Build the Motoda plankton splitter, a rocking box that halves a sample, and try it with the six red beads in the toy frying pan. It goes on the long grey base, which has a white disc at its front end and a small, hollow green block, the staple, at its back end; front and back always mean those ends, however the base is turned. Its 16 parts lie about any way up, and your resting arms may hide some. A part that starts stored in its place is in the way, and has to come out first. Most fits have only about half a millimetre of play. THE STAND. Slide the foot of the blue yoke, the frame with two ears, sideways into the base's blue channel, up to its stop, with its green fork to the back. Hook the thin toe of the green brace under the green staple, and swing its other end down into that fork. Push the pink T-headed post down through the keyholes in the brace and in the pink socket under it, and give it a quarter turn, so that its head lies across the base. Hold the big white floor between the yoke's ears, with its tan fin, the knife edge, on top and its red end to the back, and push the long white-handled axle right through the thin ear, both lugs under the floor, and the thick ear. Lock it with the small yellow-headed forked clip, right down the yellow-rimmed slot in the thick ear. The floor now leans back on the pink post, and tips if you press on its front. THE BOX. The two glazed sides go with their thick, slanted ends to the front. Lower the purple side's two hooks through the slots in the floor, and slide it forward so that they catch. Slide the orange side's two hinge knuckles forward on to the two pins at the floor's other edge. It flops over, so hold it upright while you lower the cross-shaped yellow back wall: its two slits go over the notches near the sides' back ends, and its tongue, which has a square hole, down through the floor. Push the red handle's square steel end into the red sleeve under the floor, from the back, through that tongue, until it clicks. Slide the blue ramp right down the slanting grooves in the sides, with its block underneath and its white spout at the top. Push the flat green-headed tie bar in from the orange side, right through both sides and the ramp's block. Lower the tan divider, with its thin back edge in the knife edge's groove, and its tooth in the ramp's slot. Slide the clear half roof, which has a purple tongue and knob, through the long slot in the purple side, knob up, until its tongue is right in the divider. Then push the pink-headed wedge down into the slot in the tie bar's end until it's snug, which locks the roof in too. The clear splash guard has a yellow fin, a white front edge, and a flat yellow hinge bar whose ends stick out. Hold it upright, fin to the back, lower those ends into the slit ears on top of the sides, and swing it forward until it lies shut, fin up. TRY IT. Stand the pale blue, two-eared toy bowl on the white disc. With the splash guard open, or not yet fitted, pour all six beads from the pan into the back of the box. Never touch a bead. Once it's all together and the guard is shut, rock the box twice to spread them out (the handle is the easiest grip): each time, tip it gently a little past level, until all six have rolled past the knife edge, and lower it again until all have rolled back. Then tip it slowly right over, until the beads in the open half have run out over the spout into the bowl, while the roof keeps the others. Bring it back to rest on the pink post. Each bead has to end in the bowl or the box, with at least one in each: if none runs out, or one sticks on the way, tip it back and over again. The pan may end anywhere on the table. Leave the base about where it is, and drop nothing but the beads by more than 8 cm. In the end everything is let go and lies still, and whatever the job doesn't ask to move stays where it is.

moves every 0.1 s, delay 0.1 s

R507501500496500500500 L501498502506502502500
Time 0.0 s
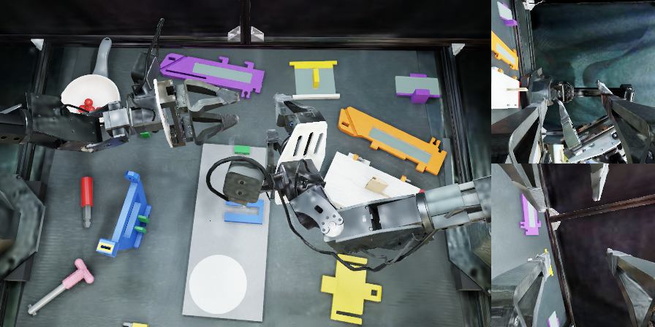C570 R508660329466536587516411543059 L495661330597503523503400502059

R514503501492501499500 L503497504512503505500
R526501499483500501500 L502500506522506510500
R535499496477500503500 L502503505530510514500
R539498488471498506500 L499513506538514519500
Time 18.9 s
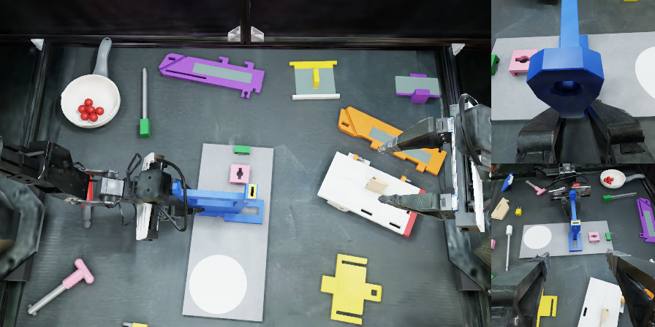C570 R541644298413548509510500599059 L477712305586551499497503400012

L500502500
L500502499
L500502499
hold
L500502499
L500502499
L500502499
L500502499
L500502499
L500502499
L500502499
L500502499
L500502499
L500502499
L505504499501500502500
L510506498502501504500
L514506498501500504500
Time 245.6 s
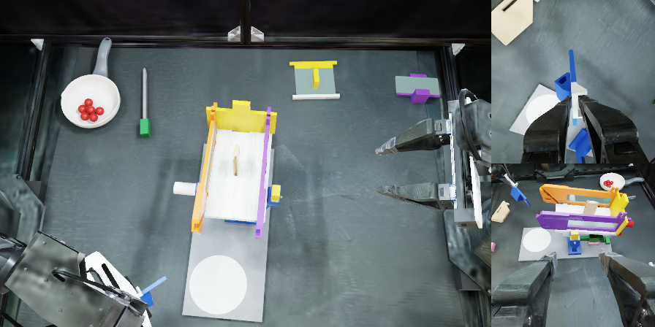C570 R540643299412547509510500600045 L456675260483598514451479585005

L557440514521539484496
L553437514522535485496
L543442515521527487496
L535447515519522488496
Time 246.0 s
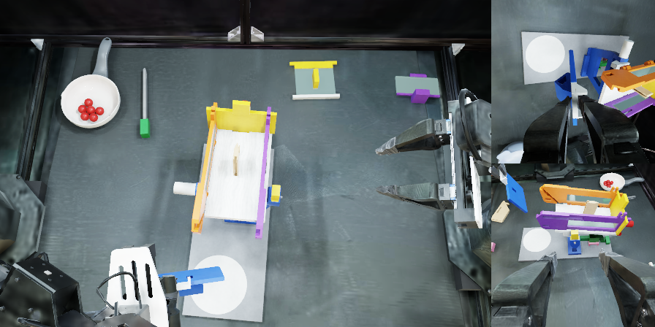C570 R540643299412547509510500600045 L475658264512591539493461592005

L525464516515516492496
L519479517513512494496
L512490516508505495496
L508496517504501495496
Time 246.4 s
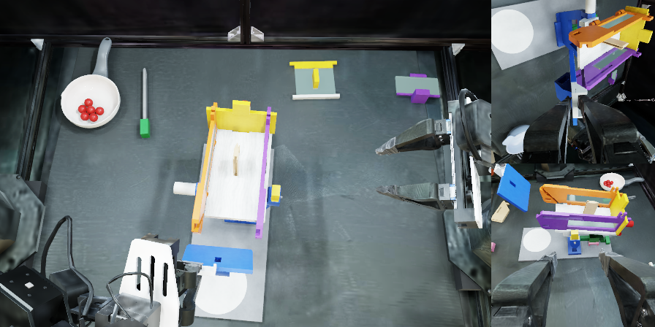C570 R540643299412547509510500600045 L483650268526582551509446583005

L505496514502499496496
L503491511500499495496
L502488509500498495496
L501486508500498495496
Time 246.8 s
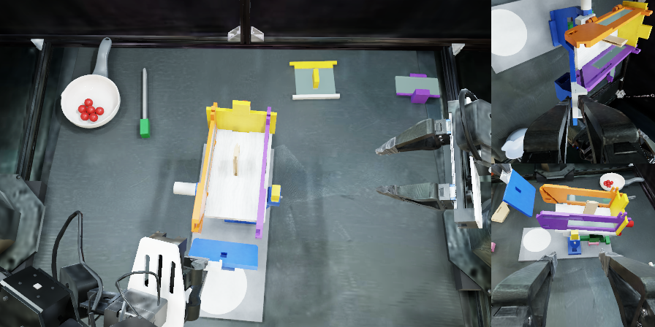C570 R540643299412547509510500600045 L484652270528580553511443581006

L501486508499498496496
L501486507499498496496
L501489506499498496496
L501492504500498497496
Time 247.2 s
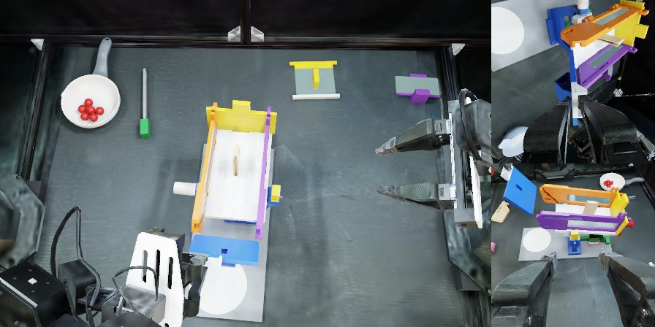C570 R540643299412547509510500600045 L484651271529580553510443581006

L501495501
L501498500
hold
hold
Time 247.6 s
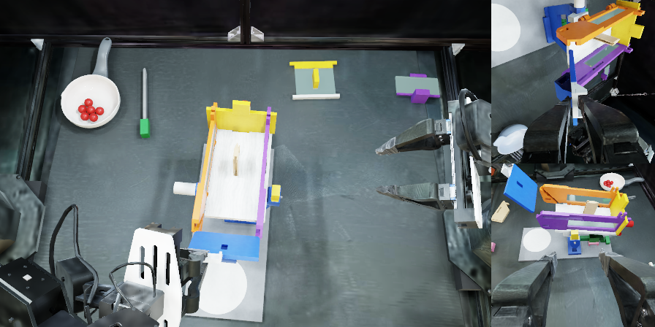C570 R540643299412547509510500600045 L484649272530579553508443582006

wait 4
L500502502
L499504504501501501496
L499506506
L498508508
L497504506
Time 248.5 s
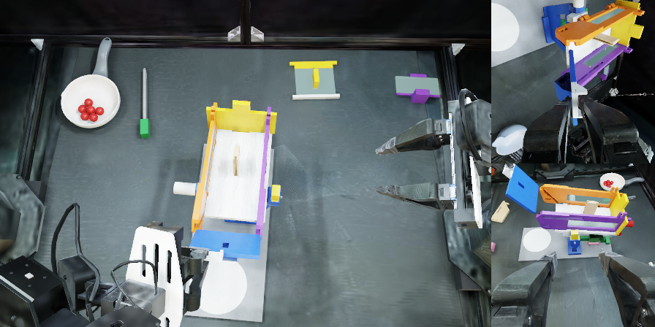C570 R540643299412547509510500600045 L485650273530579553508442581006

L498502504
L498502502
L498502501
L498502502
L498501502
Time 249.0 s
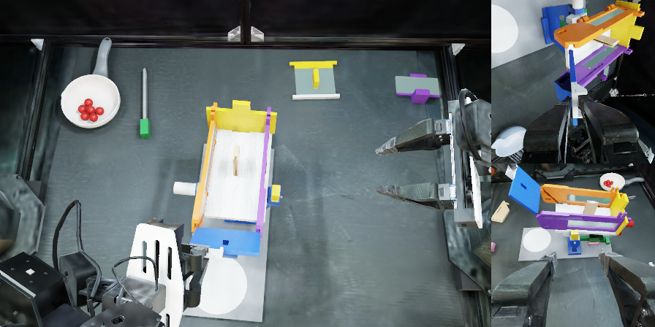C570 R540643299412547509510500600045 L484650274530579553508442581006

L498501501
hold
hold
hold
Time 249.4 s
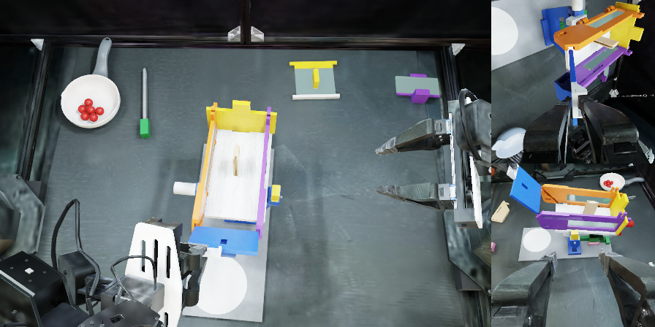C570 R540643299412547509510500600045 L484651274530579554508442581006

hold
L500502501
L500503502
L501505503501500500496
L501504504
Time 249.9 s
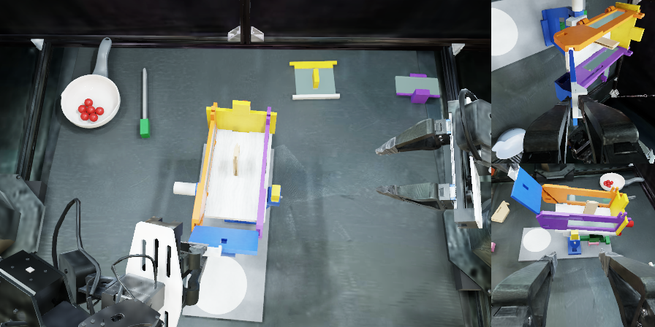C570 R540643299412547509510500600045 L484651274530579554508442581006

L501505505
L501506505
L501507505
L501507506
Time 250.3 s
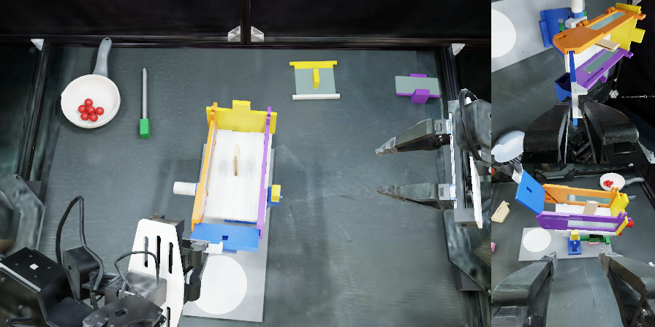C570 R540643299412547509510500600045 L484653276530579554508441581006

L500504504
L500502502
hold
hold
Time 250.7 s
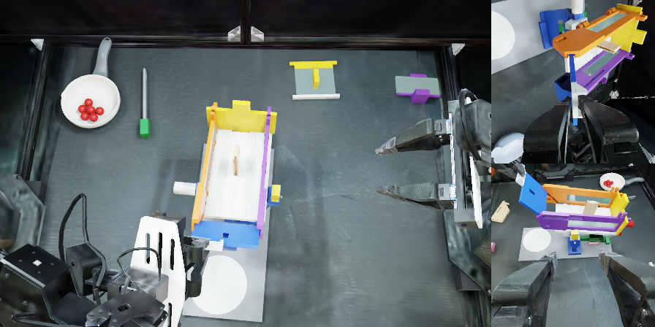C570 R540643299412547509510500600045 L484655277530579554508441581006

L501506505
L501512509
L501516511
L501517512
L501516511
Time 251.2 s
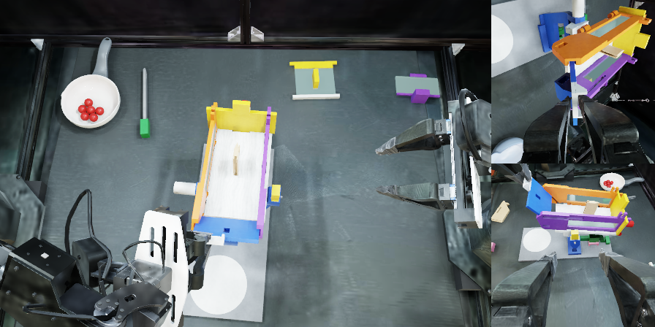C570 R540643299412547509510500600045 L485659280530579554508441581006

L501516511
L501512509
L501510507
L500506506
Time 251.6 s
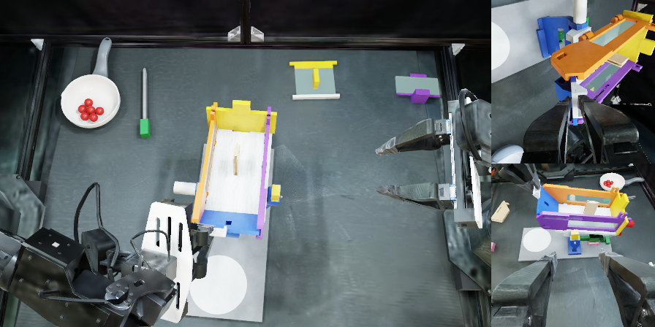C570 R540643299412547509510500600045 L485664283530579554508441581006

L500505506500500501496
L500503505
L499503505
L500502501
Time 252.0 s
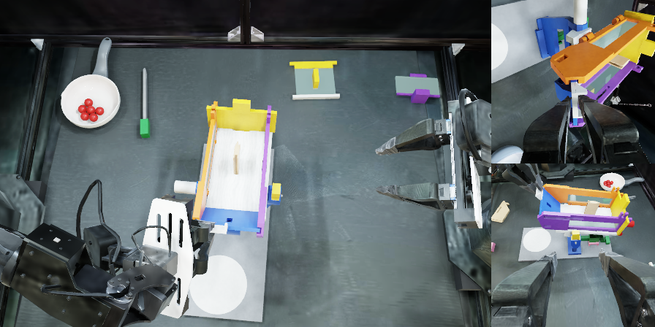C570 R540643299412547509510500600045 L485664285530579554507442581006

L500501497500501501496
L500501497
L500501497
L500501497
L500501497
L500501497
L500501497
L500502498
L501502499
hold
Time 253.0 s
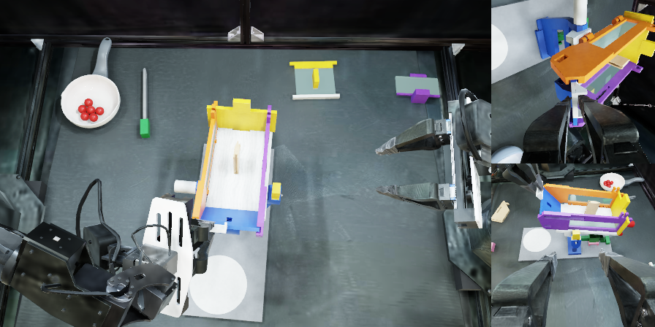C570 R540643299412547509510500600045 L485664285530579554508442581006

L501501499501500500518
L501501499501500500518
L501501499500500499514
hold
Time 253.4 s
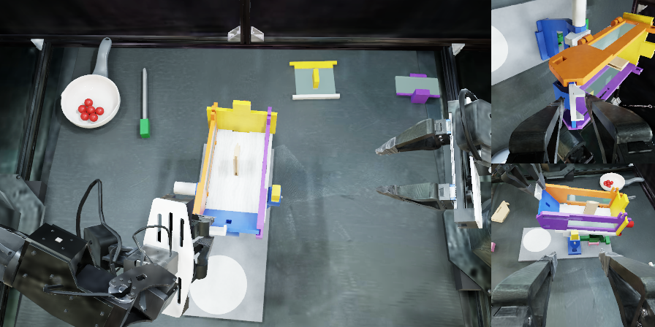C570 R540643299412547509510500600045 L485665285529579554508441581021

hold
hold
hold
hold
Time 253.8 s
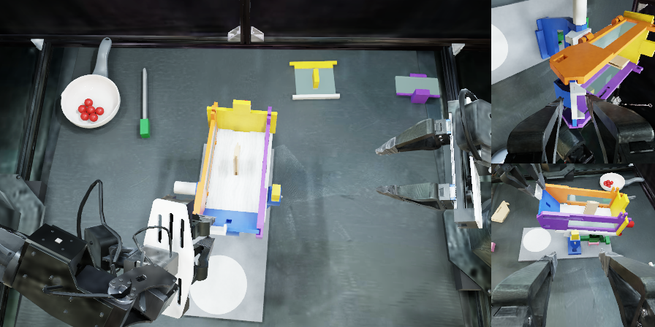C570 R540643299412547509510500600045 L485665284530579554508442581023

hold
L500496495500501500500
L500493489499503500500
L498487486
L496483485
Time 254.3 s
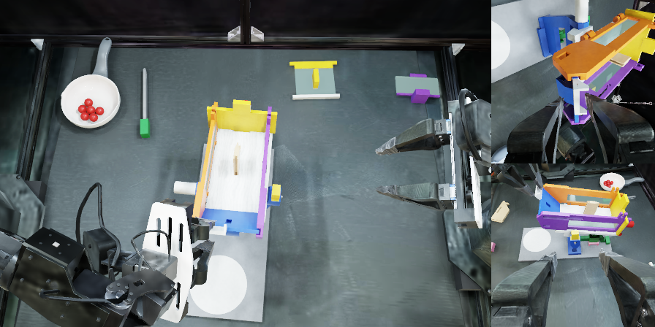C570 R540643299412547509510500600045 L485664282531579553509442581023

L492476484
L489470482
L483465484498496497500
L479464487496491496500
